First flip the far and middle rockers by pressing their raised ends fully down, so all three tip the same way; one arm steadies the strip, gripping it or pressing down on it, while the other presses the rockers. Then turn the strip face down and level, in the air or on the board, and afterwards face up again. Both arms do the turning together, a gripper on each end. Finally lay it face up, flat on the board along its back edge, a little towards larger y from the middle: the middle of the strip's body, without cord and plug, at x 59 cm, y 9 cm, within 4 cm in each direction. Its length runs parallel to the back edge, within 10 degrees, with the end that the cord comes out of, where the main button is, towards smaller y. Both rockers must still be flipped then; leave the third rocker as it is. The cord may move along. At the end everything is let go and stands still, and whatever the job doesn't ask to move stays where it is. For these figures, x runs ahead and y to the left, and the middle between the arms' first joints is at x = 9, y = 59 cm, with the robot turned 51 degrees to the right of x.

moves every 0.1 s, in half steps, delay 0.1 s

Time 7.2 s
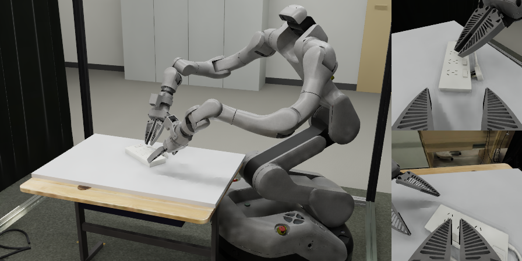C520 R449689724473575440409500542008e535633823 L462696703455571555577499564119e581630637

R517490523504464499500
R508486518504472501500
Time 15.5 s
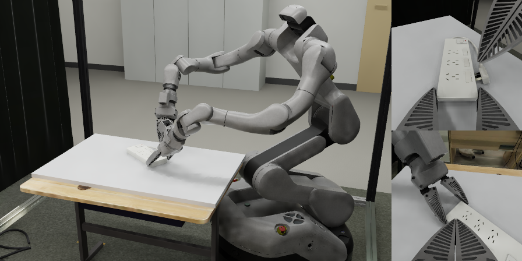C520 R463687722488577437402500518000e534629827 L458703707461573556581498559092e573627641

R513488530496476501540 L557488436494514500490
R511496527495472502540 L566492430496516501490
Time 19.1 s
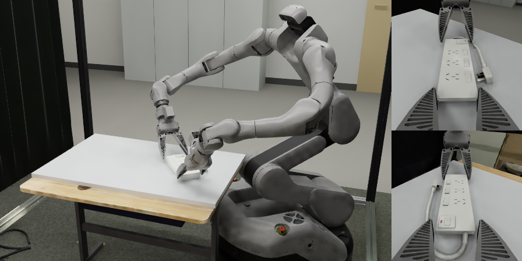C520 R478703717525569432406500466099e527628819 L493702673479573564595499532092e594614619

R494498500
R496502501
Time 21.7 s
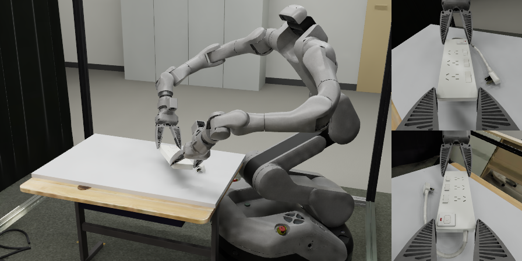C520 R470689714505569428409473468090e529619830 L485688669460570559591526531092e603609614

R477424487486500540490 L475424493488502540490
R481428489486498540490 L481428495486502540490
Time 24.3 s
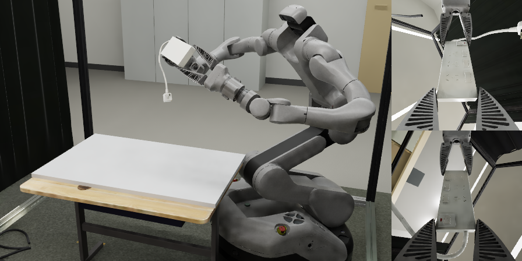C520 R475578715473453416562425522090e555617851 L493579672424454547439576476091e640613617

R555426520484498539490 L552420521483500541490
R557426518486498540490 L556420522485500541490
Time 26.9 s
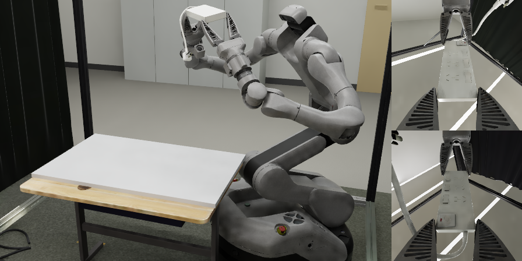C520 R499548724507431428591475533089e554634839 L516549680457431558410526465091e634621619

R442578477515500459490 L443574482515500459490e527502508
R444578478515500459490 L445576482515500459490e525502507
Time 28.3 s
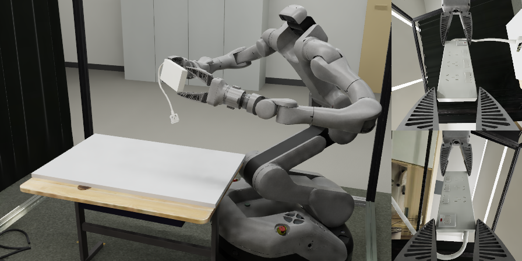C520 R470606713458484411521403508089e565628849 L487606670410485542480597491091e646613619

R510586502514500460490 L507584505512500460490
R518586504514498460490 L516586508514500460490
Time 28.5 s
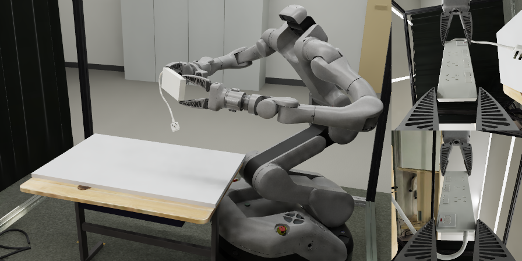C520 R470615713456494410507400503089e566627850 L487614670409496541494600495091e647611619

R525584507514498460490 L522584510514500460490
R531582509515500459490e520504503 L528582512515500459490
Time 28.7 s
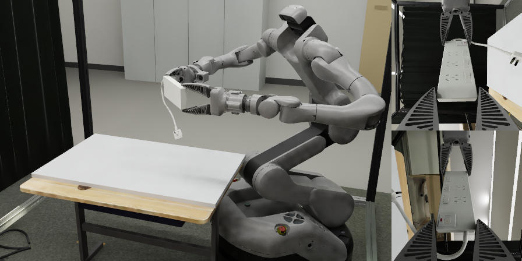C520 R472623714456505410493400498089e567626851 L489622671409507541508600501091e649609619

R536580511515500459490e521508501 L532580512513500458490
R541576510514500460490 L536576513512500460490
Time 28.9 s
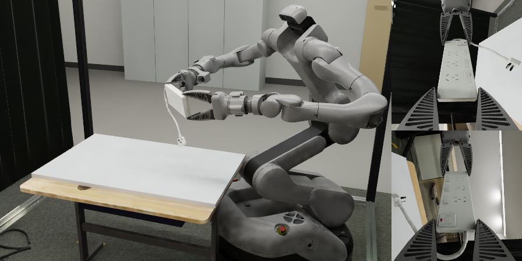C520 R475631715458516411478403492089e569626851 L492630672411518542523597506091e650608619

R541576510514500460490 L538576514514500460490
R541576510514498460490 L538576512514500460490
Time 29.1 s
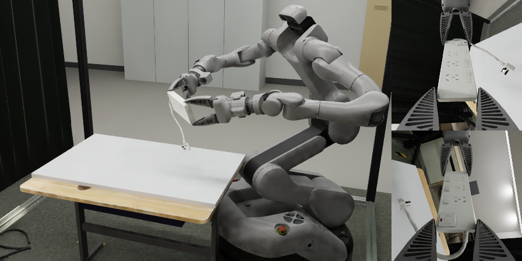C520 R478639716461527412465407488089e570626852 L495638673414528543536593511091e651606619

R539572510514498460490 L538572512514500460490
R534570506514498460490e482500496 L533570510512500460490e489498496
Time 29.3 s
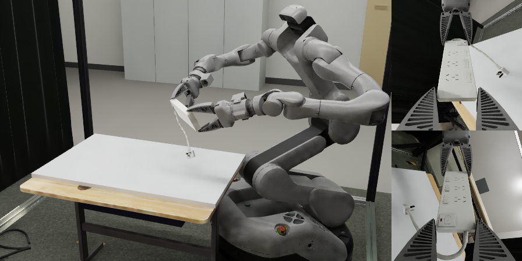C520 R483647717466537414452414483089e570625852 L499645674419538545549586516090e651605619

R531570503514500460490e474506489 L530570506512500460490e479500493
R522562499514498462490 L521564501514500462490
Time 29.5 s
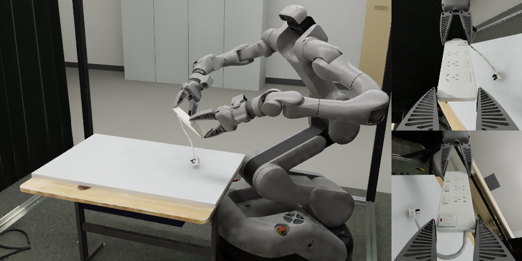C520 R486655718472546416439424478089e567624852 L502653675426548547562576520090e649605618

R517562495514498462490 L514564497514500462490
R502556488513498464490e436516464 L502560490514498462490
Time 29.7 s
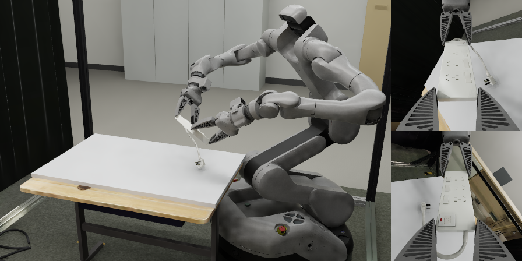C520 R489664719480554419429435474089e563624850 L505662675433555550572565524090e645603617

R493550483513496464490e433542444 L493554485513498464490e436522488
R477538470510496465490 L474546472512498466490e428552493
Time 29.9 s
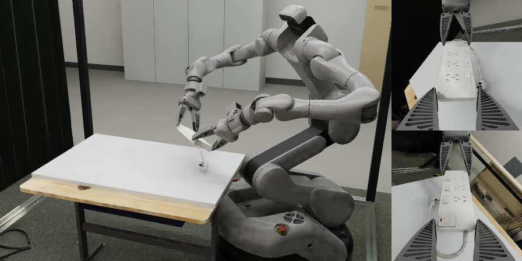C520 R490673718489562422420448470089e557626847 L507671675442562553581551528090e639603615

R459536466512498466490 L460544471514498467490
R443536458510498467490 L441538462514498467490
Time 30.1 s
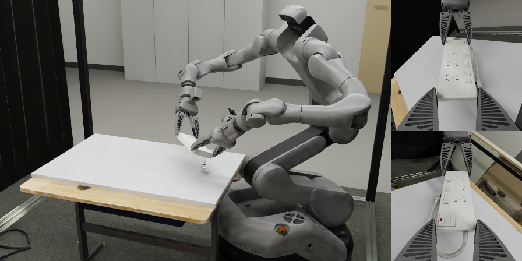C520 R490681717500567426414463467089e550631839 L506679673451567556587537531090e632608614

R430538453510500467490 L432538459514498467490
R430534453510500472490 L429534460512496472490
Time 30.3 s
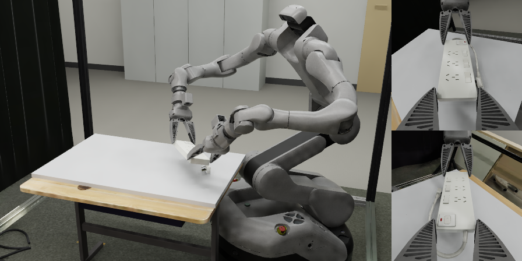C520 R485687713510570429410477464089e542635828 L502686670461570559592523533090e621613615

R431528454509500476490e415482389 L433528463511496476490
R443520463505500481490e428470410 L445522470509496480490e398482512
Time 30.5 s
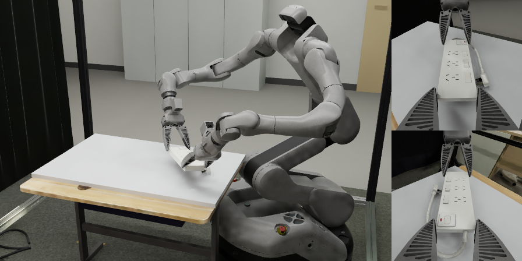C520 R480693710518572433408488463089e534636816 L496691666468572562593512534090e609616616

R447504470503500486490 L449510477509498486490e412470509
R463496472501500492490 L461498478505498493490
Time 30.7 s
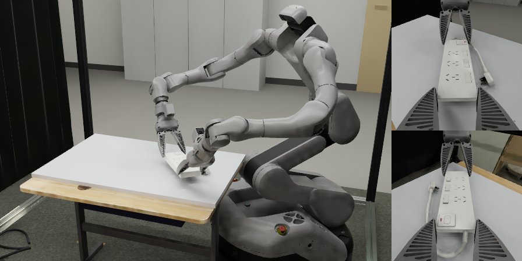C520 R475696708523572435407496463089e527634808 L492695664473572564594504535090e599615618

R478500479500500494490 L475498487504498495490
R490500488e483482488 L489498496
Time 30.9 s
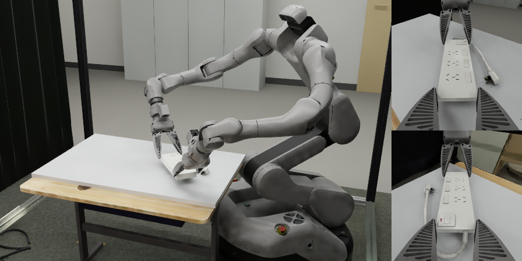C520 R472697705525572435407499463088e524632802 L489696662475572565593501535090e594613619

R496496492e489486502 L496496501e490486498
R495486496 L495494502e495486496
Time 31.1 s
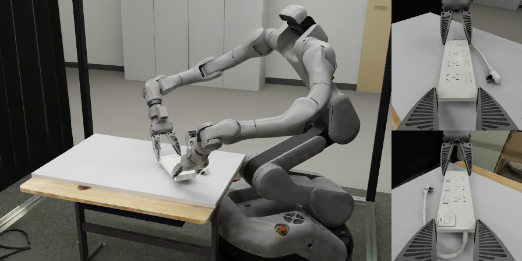C520 R472698705526572436407500463088e523631801 L488696661475572565593500536090e592613619

R498488493 L496490499
R500490494 L500494500
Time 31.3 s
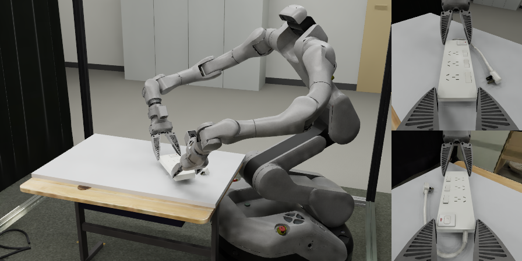C520 R471697705526572436407500463088e523630801 L488696661475572565593500536090e591612619

R502492494 L500496500
R502492494 L499496502
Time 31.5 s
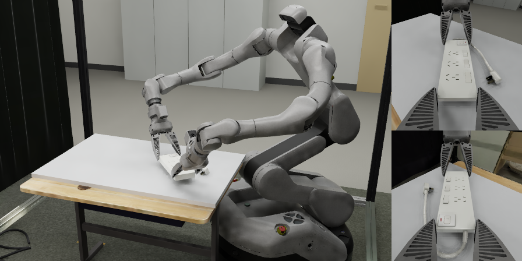C520 R471697705526572436407500463088e523630801 L488696661475572565593500536090e591612619

R502494494 L499496502
R502494494
R502494494
R501504498 L500506500
R499514502500500500490 L500514500
R502516501 L500516500
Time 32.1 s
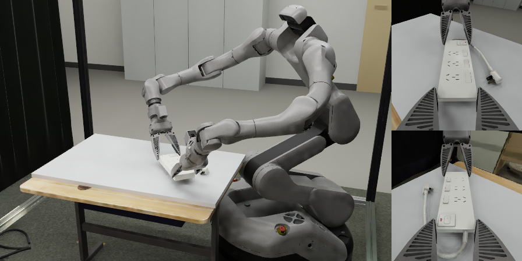C520 R471697705526572435407500463088e523631801 L487696661475572565593500536090e591612619

R502518501e495490509 L502516501e491484497
R502514501500500500515e493490508 L503512499e493482495
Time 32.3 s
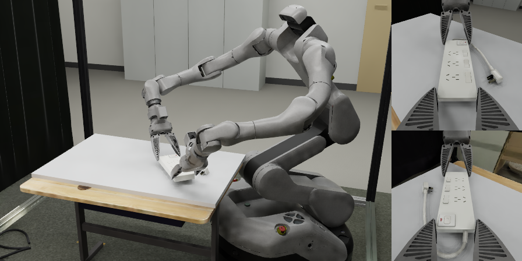C520 R471700705526572436407500463088e523630801 L488699661475572565593500536090e590612619

R493490495497500501515 L492488493
R497492497499500502514 L497492497
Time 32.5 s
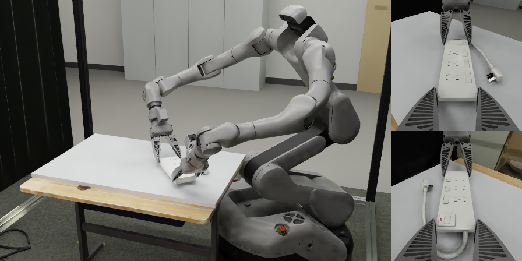C520 R471701705526572436407500463094e522630802 L488699661475572565593500536090e590610619

hold
R497500503
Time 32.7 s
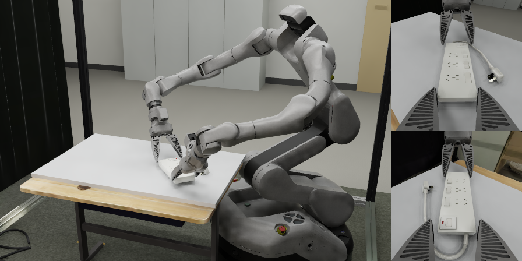C520 R472700705526572436407500462101e522629802 L487699661475572565593500536090e590610619

R494502504
R495502502
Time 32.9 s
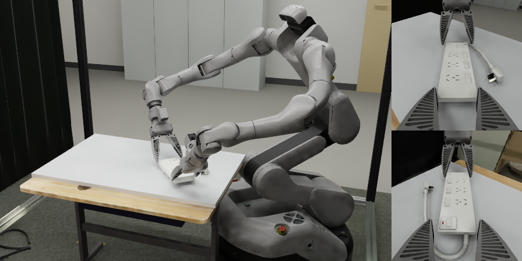C520 R471700705526572436407500462101e522629802 L487699661475572565593500536090e590610619

R495486509
R491472518
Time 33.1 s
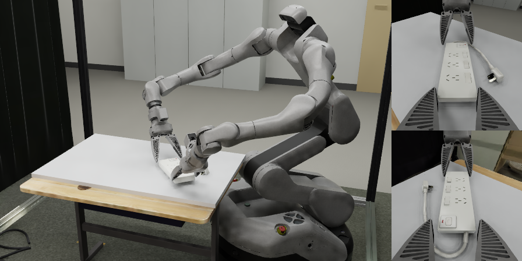C520 R471700705526572436407500463101e522629802 L487699661475572565593500536090e590610619

R487452531
R486440540
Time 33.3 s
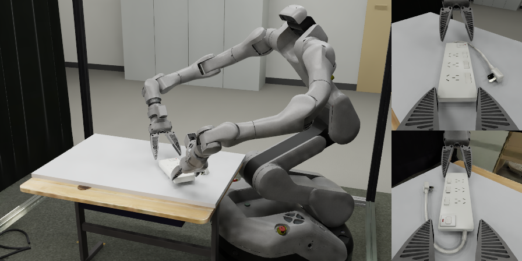C520 R470696707525572436407499463101e521628804 L487699661475572565593500536090e590610619

R487454529e484462533 L497500497498494499490e503478491
R493476519e487466525 L494500494496488499490e512474485
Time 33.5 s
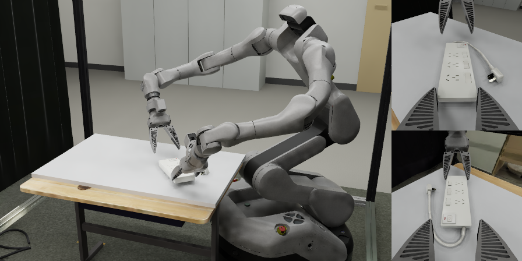C520 R469691711526572436407500463101e521625807 L488699662475571565593500536090e590609619

R486474516 L481494476494478500490
R493474514 L478498479496472499490
